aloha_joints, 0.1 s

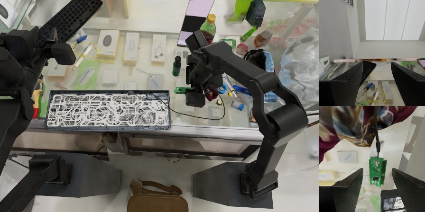R joints 28 113 79 -50 -12 119, 322 -101 22, -2 22 -97, -100 1 2, 46. L joints 3 53 38 8 5 1, 352 314 278, 99 -4 -13, -4 -100 0, 44. Camera -26 -10 785, 34 1 -94, 5 -100 1
[0.055, 0.933, 0.657, 0.143, 0.092, 0.010, 0.51, 0.482, 1.980, 1.374, -0.875, -0.208, 2.071, 0.53]

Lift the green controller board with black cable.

[0.055, 0.933, 0.657, 0.143, 0.092, 0.010, 0.51, 0.480, 1.986, 1.358, -0.857, -0.209, 2.069, 0.52]
